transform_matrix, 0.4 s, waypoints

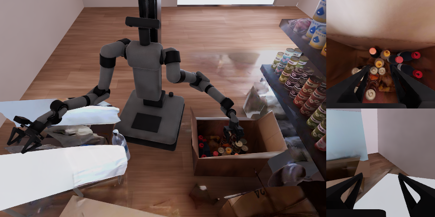R 688 -400 612, 96 -24 -10, -25 -97 0, 89. L 228 597 311, 52 14 -85, 27 -96 1, 57. Base. Camera 982 322 1347, -66 -15 -74, -22 97 0
right matrix: 0.100 -0.245 0.964 0.688 -0.023 -0.969 -0.244 -0.400 0.995 0.002 -0.102 0.612; gripper: 0.089
left matrix: 0.814 0.265 0.516 0.228 0.227 -0.964 0.138 0.597 0.534 0.005 -0.846 0.311; gripper: 0.057
base: 0.000 0.000 0.000

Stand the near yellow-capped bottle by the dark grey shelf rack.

right matrix: 0.111 -0.248 0.962 0.688 -0.023 -0.969 -0.247 -0.400 0.994 0.006 -0.113 0.604
left matrix: 0.820 0.262 0.510 0.228 0.220 -0.965 0.141 0.597 0.529 -0.003 -0.849 0.307; gripper: 0.056
